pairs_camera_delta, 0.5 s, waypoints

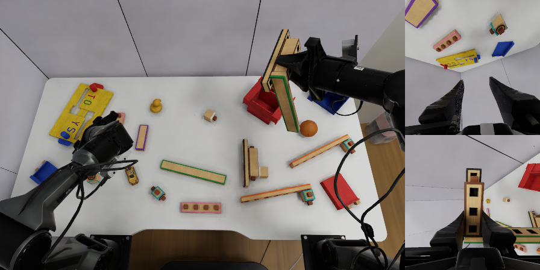R 180 -151 564, -69 -37 62, 42 50 76, 31. L -320 5 735, -60 -1 80, -49 80 -36, 55. Camera 854, -4 -40 -92

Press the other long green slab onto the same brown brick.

R: position x=+0 y=+0 z=+0 grip=-31 | L: position x=+175 y=+78 z=+71 rotation rx=-20.2 ry=+25.1 rz=-6.4 grip=+1
